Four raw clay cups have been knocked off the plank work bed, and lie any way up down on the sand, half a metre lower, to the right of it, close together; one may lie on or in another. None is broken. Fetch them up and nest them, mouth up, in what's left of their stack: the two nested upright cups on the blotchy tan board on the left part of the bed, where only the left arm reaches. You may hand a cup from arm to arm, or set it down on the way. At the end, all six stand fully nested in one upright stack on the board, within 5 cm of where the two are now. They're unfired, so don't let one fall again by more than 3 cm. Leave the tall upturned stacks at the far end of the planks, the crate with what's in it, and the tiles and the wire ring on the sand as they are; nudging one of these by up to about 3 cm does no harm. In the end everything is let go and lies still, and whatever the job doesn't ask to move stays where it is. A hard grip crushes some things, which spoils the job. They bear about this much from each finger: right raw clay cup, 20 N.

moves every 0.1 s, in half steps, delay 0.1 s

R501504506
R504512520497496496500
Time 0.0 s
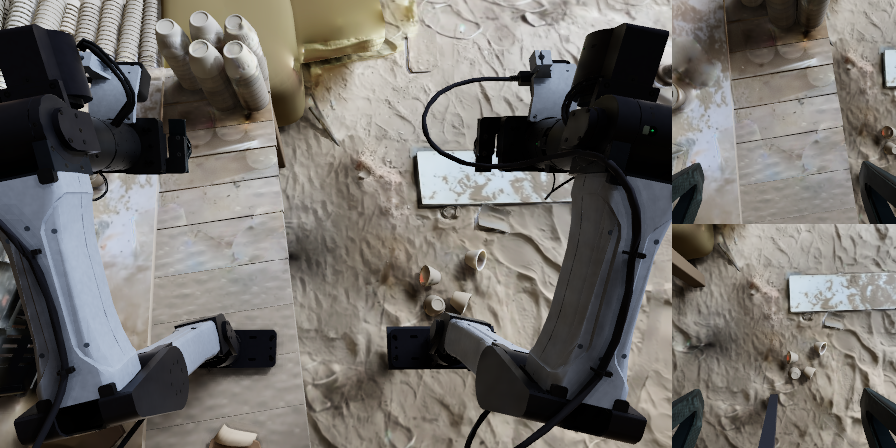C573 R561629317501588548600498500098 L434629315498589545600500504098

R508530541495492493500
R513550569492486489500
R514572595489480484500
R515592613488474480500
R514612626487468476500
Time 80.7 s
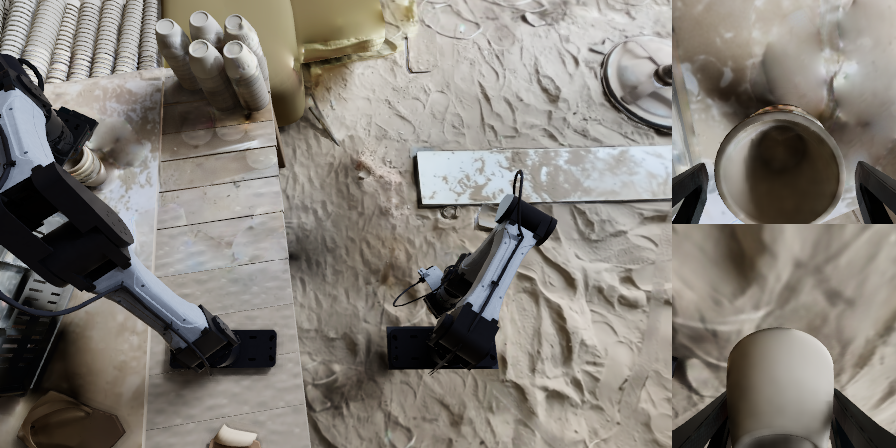C573 R578801280505599491586500551058 L371676337470595509531500595093

R468420557523514512500 L566434496508506486500
R462420556523516514500 L587442496511508482500
R455422555522520518500 L599452498514508477500
R452422556520522521500 L603468495513506473500
R450424558521522523500 L601482495511506471500
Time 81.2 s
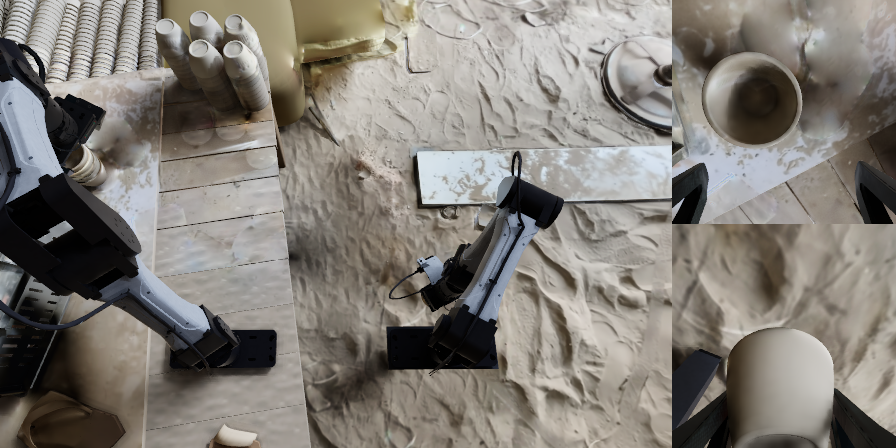C573 R570786285497600498589504545058 L383668337480597515536493593093

R445422555517522525500 L601488495511506470500
R442422550516522530500 L601488497511506470500
R439422546512524530500 L602486499511506470500
R439420546512524532500 L602484499511506470500
R438418548510524533500 L602486499511506470500
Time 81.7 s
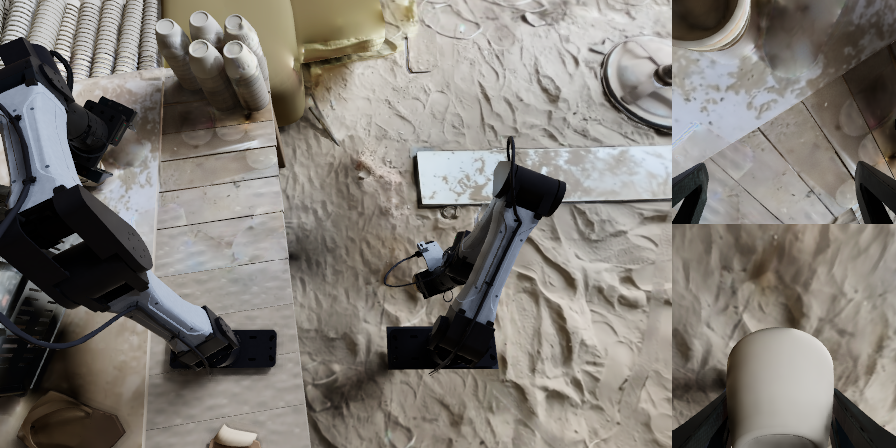C573 R561772292485599506592512536058 L401668336498598519539483590093

R440418550512524532500 L601486497510506468500
R440416550512524532500 L601486497508508468500
R439416546512524532500 L600484499508508468500
R438416546513524534500 L602486499506508468500
R438414548515524534500 L603486497506508466500
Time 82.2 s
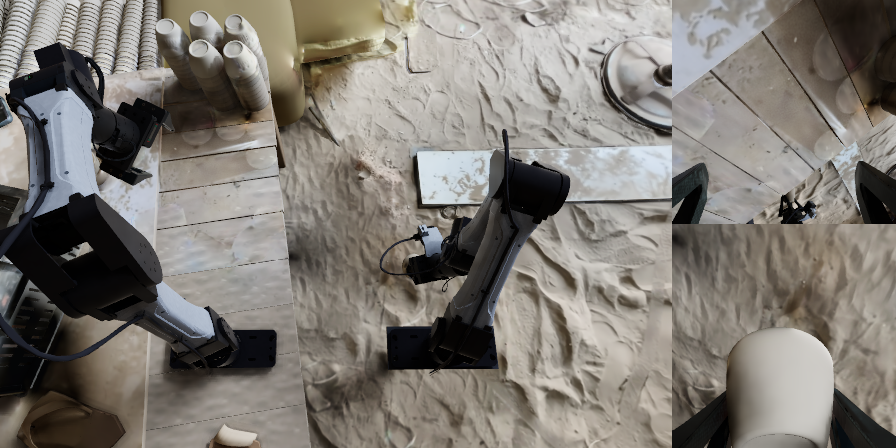C573 R552758299471595514593525526058 L418669336517596522541473587093

R440414550517524535500 L603486497504508467500
R441412552519522535500 L601484497504508467500
R441410554521522537500 L599484498504508467500
R441408556523520536500 L601482497502508465500
R442406558525520538500 L599482498502510465500
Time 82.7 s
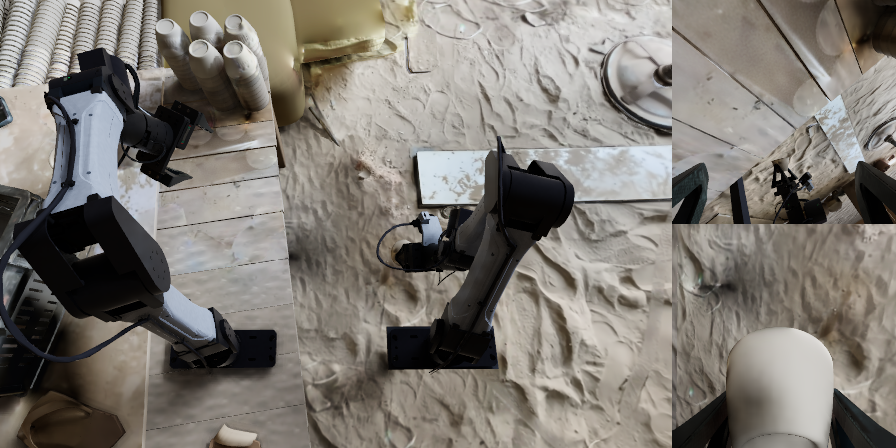C573 R542744304459588525591538516058 L437670336537591519542466584093

R444404561530518539500 L600482499502510465500
R445400563532518541500 L601486497499510464500
R444396568534514542500 L601488497497510464500
R444392570536512542500 L600488499495512464500
R444390570537508544500 L600490499493512465500
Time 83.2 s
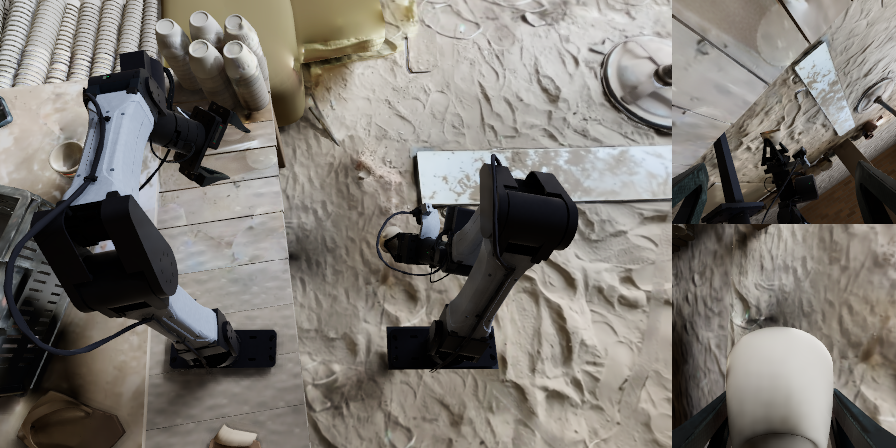C573 R533730309447576538584554510058 L454669336554583514543459580093

R444386568535506544500 L600496499489512463500
R443384566535500546500 L599502498487512464500
R443380564535498546500 L599502498485512464500
R444378559533494547500 L597500498485510466500
R443376555533490545500 L597500498483510466500
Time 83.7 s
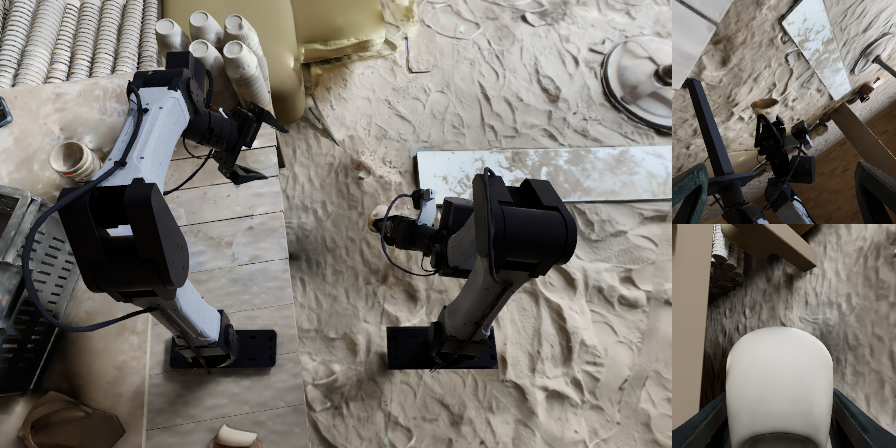C573 R525717317434557549570570512058 L472669335569572504544455578093

R443372555531486545500 L591498499484510468500
R443370555533482545500 L586500500484508470500
R456392547529484533500 L560494503490504478500
R458398538528484529500 L546492506495500483500
R461404532525484526500 L538494507495498487500
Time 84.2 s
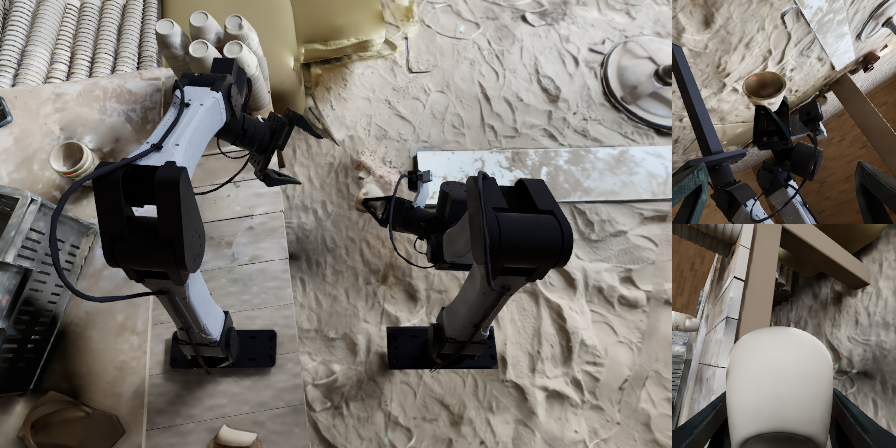C573 R517704324422538550552583519058 L487672334578563493544455578093

R461402532527482525500 L535500504496498489500
R471412530526484521500 L530502498494500491500
R474416525526486518500 L522504496492500491500
R475422521525486516500 L514502499493498493500
R475426519525486514500 L512502498493498493500
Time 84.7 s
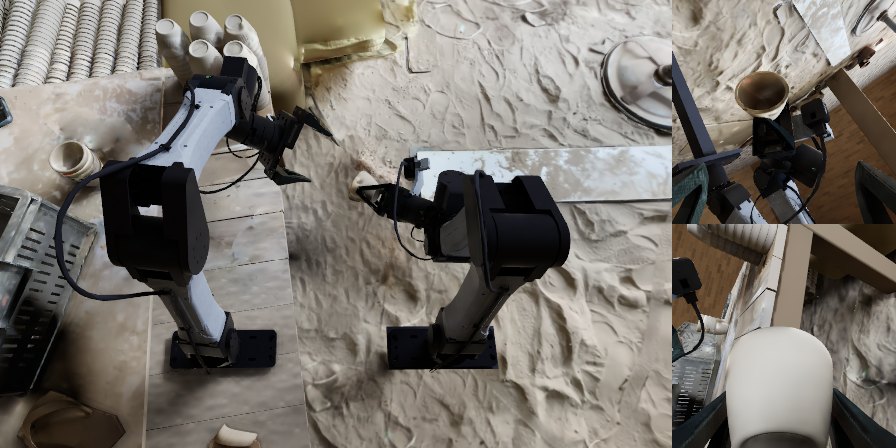C573 R512696328416528546542588522058 L491672335579561493542453577093

R477426519527486513500 L511502496491498494500
R479430518527486511500 L511502494491500494500
R479432516527486511500 L511502494491500494500
R478434514524486510500 L511504494493500493500
R480436514524488510500 L509502494493500495500
